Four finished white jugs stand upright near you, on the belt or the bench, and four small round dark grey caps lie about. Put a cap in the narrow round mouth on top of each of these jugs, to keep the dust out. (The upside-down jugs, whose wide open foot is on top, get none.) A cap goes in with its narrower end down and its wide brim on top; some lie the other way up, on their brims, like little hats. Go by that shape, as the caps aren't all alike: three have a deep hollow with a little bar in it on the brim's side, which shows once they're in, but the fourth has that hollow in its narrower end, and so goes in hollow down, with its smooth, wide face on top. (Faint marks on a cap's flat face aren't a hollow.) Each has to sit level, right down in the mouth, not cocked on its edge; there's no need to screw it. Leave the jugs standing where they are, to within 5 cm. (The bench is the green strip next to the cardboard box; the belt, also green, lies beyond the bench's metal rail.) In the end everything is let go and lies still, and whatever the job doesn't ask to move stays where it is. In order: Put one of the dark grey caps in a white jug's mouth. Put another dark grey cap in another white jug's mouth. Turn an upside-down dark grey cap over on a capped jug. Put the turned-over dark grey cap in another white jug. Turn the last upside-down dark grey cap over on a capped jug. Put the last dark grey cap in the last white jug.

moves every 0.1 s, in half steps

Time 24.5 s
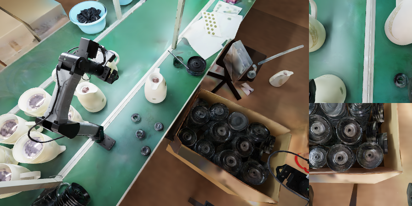C565 R634666251526588540586498448098 L444663368526586543586500448098

L510512491500504500500
L522522482499508502500
L549548460497520503500
L567560442496528501500
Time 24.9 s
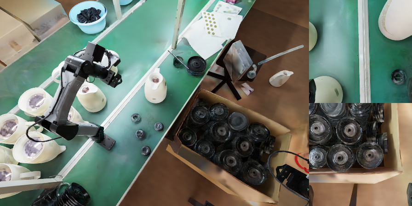C565 R634666251526588540586498448098 L450669364529588539580500440098

L578576421494536502500
L579584410494538502500
L575590401495540503479
L565590397493540504479
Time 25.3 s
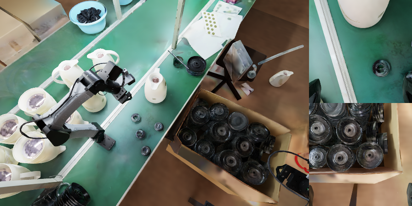C565 R634666251526588540586498448098 L463682351535589528563499423087

L554590394493538506490
L547592392495538505500
L536592389495538505500
L526592387495538505500
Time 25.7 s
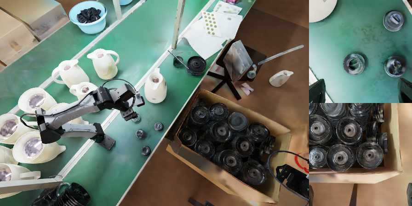C565 R634666251526588540586498448098 L474700329537592512536498407077

L514590393498536507500
L507590397498536507500
L501590421499526504500
L496588441499518504500
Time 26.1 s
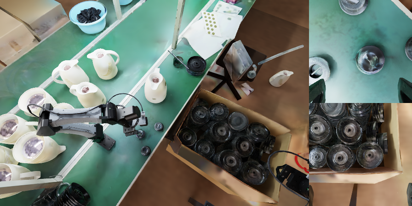C565 R634666251526588540586498448098 L476716312536593502513497401077

L498578469501506502500
L501572487
L498556499
L494542500499496504500
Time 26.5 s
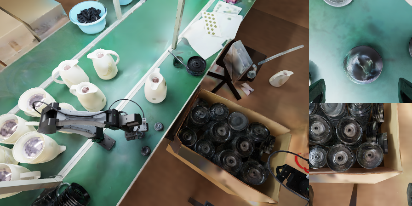C565 R634666251526588540586498448098 L477726310536593501510498401077

L496524501
L498514501
L498510501
L498508501
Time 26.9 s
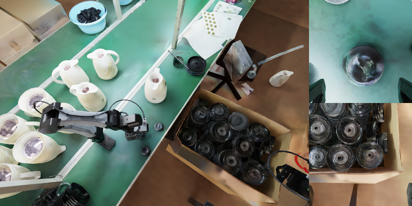C565 R634666251526588540586498448098 L477728310535594501510498401077

L496508501
L496508501
L496508499
L496508499
L496506501
L498506501
L498506501
L498506501
L498506501
L498510501
L500514500
L502526499
L506534498
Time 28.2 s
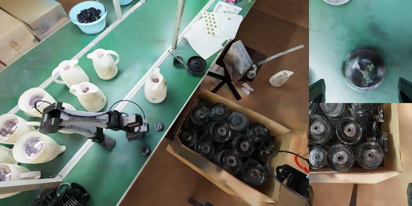C565 R634666251526588540586498448098 L478730310536593502511497401077

L503542497
L505544497
L503538497
L499532498
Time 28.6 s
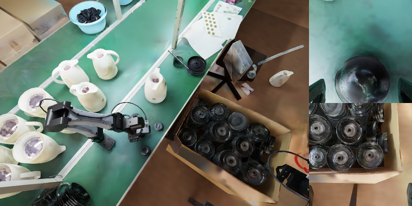C565 R634666251526588540586498448098 L480736309536593501511497401077

L498520499
L498514499
L499508498
L498504499
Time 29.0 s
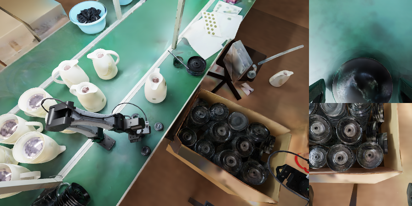C565 R634666251526588540586498448098 L480738309535593501511497401077

L500500500501502502500
L502498499
hold
L504496501
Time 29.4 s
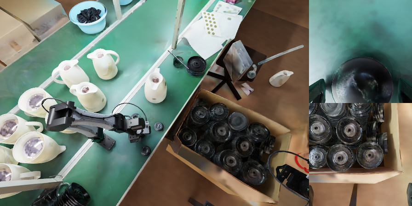C565 R634666251526588540586498448098 L479739309535594501511497401077

L504496501
L504494499
L504494501
L504494501
L504494501
L504494501
L504494501
L506494500
L506492500
L506492500
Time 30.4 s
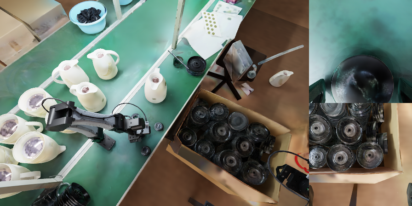C565 R634666251526588540586498448098 L479739309534594501511497401077

L508492500
L508492500
L509492502
L508492500501502498474
L508492500501502498474
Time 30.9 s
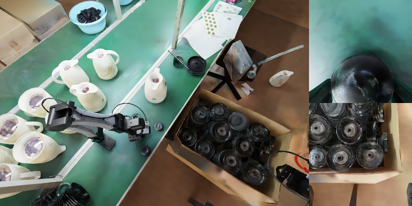C565 R634666251526588540586498448098 L479739309534594501511497401061

L508492500501502498489
L508492500501502498494
L521474501503502489460
L532456502503504481460
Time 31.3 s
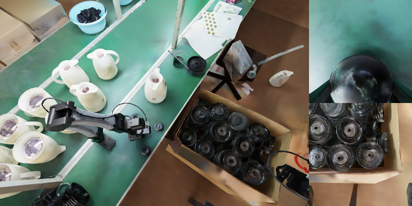C565 R634666251526588540586498448098 L480738309535594501511497401058

L531436508504500476460
L528422513503498474490
L527402524503492481490
L528388536503488487490
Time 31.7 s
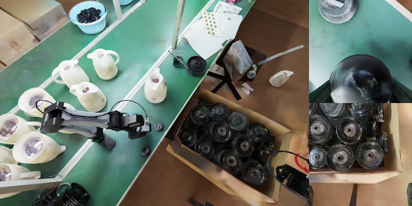C565 R634666251526588540586498448098 L483726311543590503512498401058

L536370550501482496490
L537362558501480502490
L539358566499478504490
L533362570498476507490
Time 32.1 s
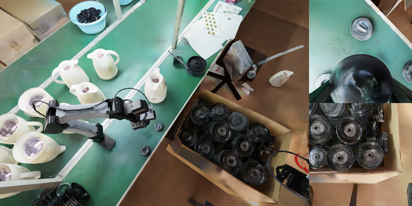C565 R634666251526588540586498448098 L488703319537592507523498403058

L533366576499474504490
L535372582499474502490
L535394598500470500490
L535414615500468500490
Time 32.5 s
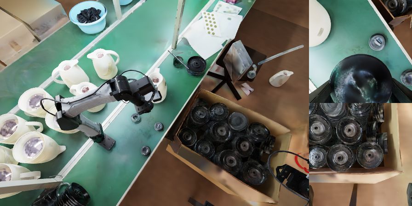C565 R634666251526588540586498448098 L493681333533594511538498407058

L525438632500464500490
L520450644499462498490
L514468637499464498490
L511482625501470498490
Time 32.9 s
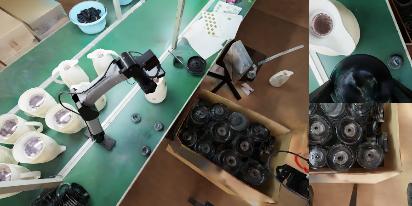C565 R634666251526588540586498448098 L497672356530594518556498417058

L513508594500480500490
L515526571500486500490
L511530542498492501490
L510524530
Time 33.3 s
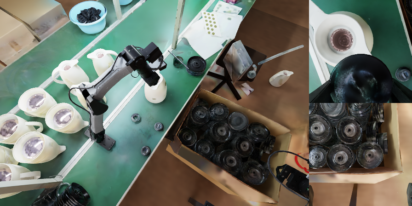C565 R634666251526588540586498448098 L499675366528594519561498421058

L505516519
L502514514
L499514511
L499514511
L501514510
L499514513
L501514510
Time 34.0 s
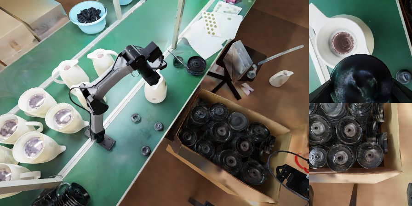C565 R634666251526588540586498448098 L500675367529594520562498421058

L499514511
L499512511
L499512511
L501512510
L501512510
L499512511
L499512511
L499512511
L499512511
L499512511
L500512508
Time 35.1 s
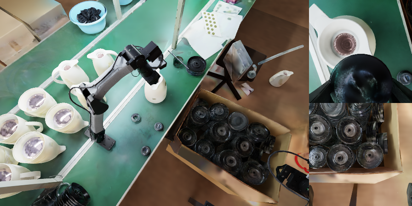C565 R634666251526588540586498448098 L499675368529593521562498422058

L501512504
L500510500
L500508500
L500506500
L498506501
L498506501
L500506500
L499506498
L498506501
L498506499
L499506498
L498506499
L490508503500496500490
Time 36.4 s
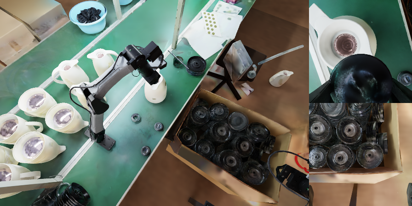C565 R634666251526588540586498448098 L500676368529594520563498422058

L484508509500494500490
L476518519500490500490
L479518529501486498490
L489534528500488500490
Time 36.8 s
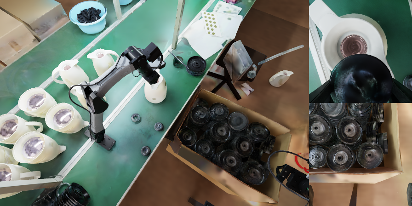C565 R634666251526588540586498448098 L498683373526594520566498425058

L500540525498492501490
L510542520498494501490
L513548519497496503490
L514548515495496503490
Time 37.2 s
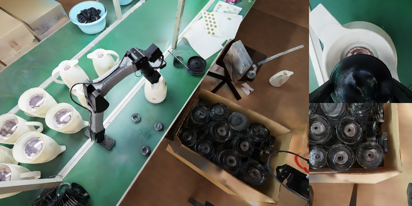C565 R634666251526588540586498448098 L501689377527594521567498426058

L511542511497496503490
L506528507
L501518502
L498512501
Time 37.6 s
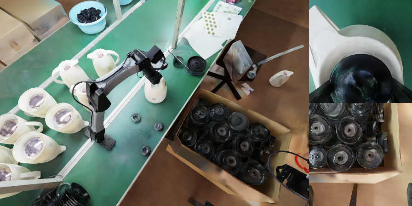C565 R634666251526588540586498448098 L502692379527594521567498426058

L498510499
L499502502498498501490
L502496506500500500490
L503496505
L502496506
L499494502
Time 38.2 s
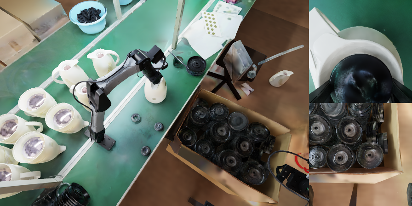C565 R634666251526588540586498448098 L503692379527594521567498426058

L499494502
L499494502
L499494502
L499494502
L499494502
L499494502
L501496502
L501496502
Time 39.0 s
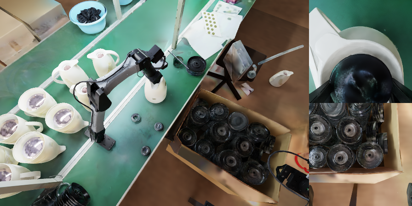C565 R634666251526588540586498448098 L502692379527594521567498426058

hold
hold
L500496500500500500514
L500496500500500500508
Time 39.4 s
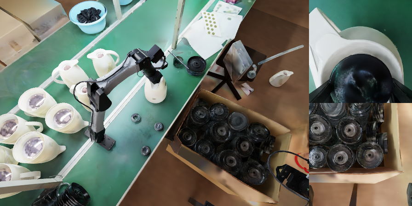C565 R634666251526588540586498448098 L503691379527594521567497426063

L497488495501498498506
L486486487501496498500
L484464478506498492500
L481438470511500489500
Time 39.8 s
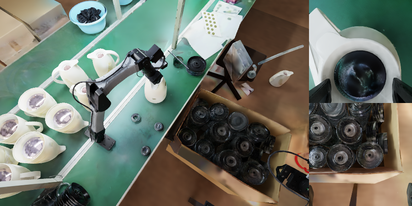C565 R634666251526588540586498448098 L502690378528594522567497426065

L469428448513502486500
L460430430514504484500
L443470404509508489512
L437506382505512495512
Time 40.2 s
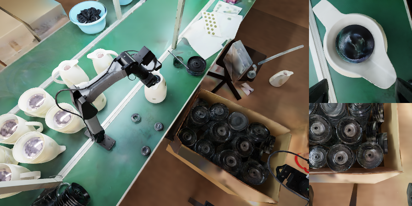C565 R634666251526588540586498448098 L494682368535590526565497424074

L430552378502514499506
L429580384500514500500
L425598392499514502500
L426606396499514502500
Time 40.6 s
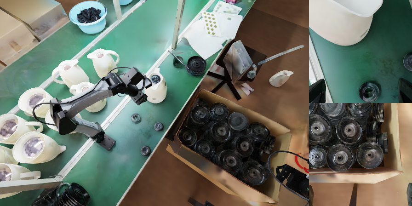C565 R634666251526588540586498448098 L482696350536590524560497420077

L426608402501514502500
L425608406501514502500
L441602427501512502500
L457598447501508502500
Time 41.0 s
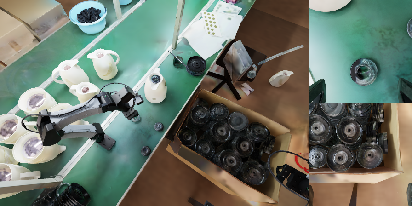C565 R634666251526588540586498448098 L471713337537590521554497416077

L478590471
L489582482
L495560491
L493548489
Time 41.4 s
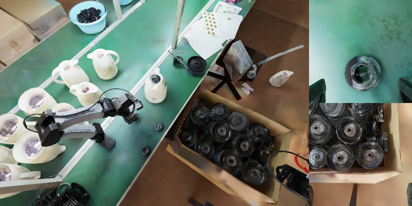C565 R634666251526588540586498448098 L470723336538590521553497415077

L493532489
L493522489
L493516489
L493516489
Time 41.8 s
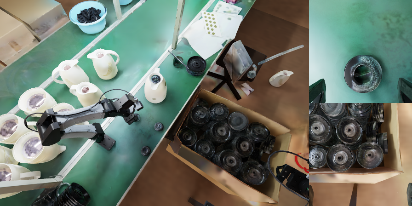C565 R634666251526588540586498448098 L470725336537590521553497415077

L493516489
L493516489
L493516489
L493514489
L493514489
L494510493
L497508495
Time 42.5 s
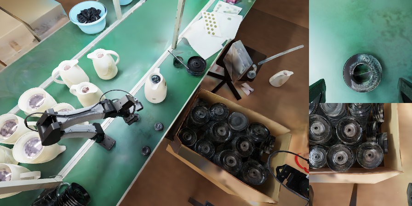C565 R634666251526588540586498448098 L470726335537591520553498415077

L497508495
L497506495
L496508493
L496508493
L496508493
L497506495
L497506495
L497504497
L497504497
L497504497
L497504497
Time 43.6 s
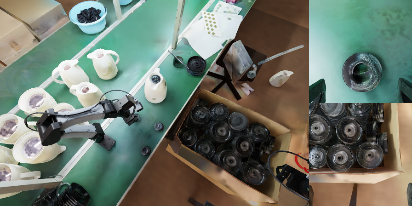C565 R634666251526588540586498448098 L470727335536591520553498415077

L497504497
hold
hold
hold
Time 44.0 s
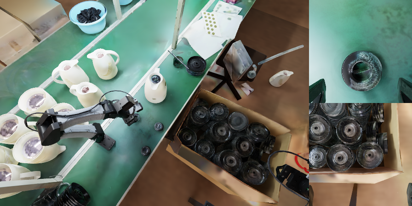C565 R634666251526588540586498448098 L469727335536591520553498415077

hold
hold
hold
L502504499
L502508501499502498500
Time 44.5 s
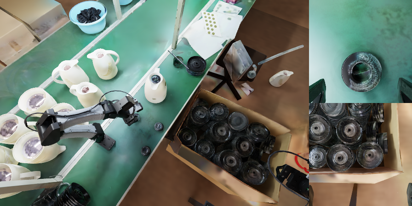C565 R634666251526588540586498448098 L470727335537590521553498415077

L502520501
L504532501
L506542498496504501500
L503550495495506503500
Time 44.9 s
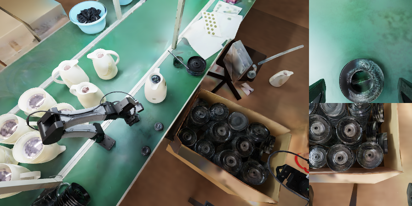C565 R634666251526588540586498448098 L471731336539589522553498415077

L500544494495506503500
L500536494495506503500
L500524494496504501500
L500518494496504501500
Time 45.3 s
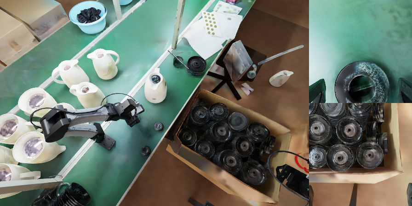C565 R634666251526588540586498448098 L472736336539589522553498415077

L498512494495504503500
L500508494495506503500
L499508496497504503500
L496508499499500504500
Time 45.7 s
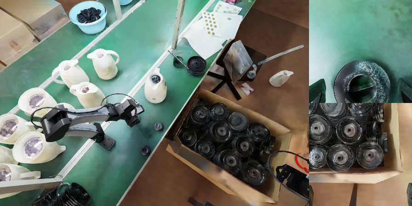C565 R634666251526588540586498448098 L471737336539590522553498415077

L496508499
L496508499
L497508497
L497508497
L498508499
L496508499
L498506499
L498506499
L498506499
L498506499
L498506499
L498504499
hold
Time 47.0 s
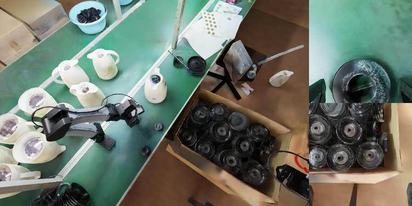C565 R634666251526588540586498448098 L471738335538590521553498415077

hold
hold
R497512513499496502500 L500500500498502501475
R495526526497494505500 L500500500498502501475
R483536550497484503500 L500500500498502501488
